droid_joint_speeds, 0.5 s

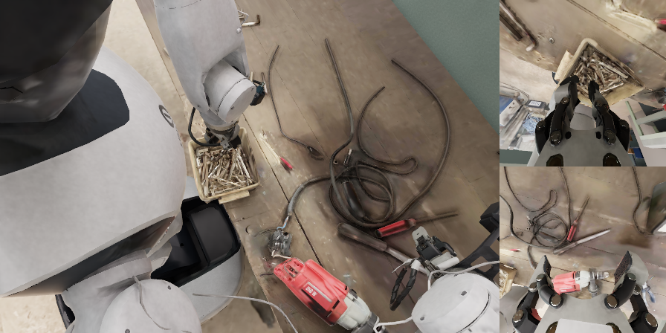R joints -46 -18 72 -114 -15 15 80, 460 -348 220, 55 14 -82, 26 -97 1, 120. L joints -55 -93 49 -126 -146 29 11, 221 67 78, -2 6 -100, 41 -91 -6, 16. Camera 145 -233 775, 14 30 -94, 91 -42 0

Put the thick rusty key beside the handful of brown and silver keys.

[0.00, 0.00, 0.00, 0.00, 0.00, 0.00, 0.00, 0.00, 0.08, -0.04, 0.01, 0.03, 0.00, -0.04, 0.05, 0.87]
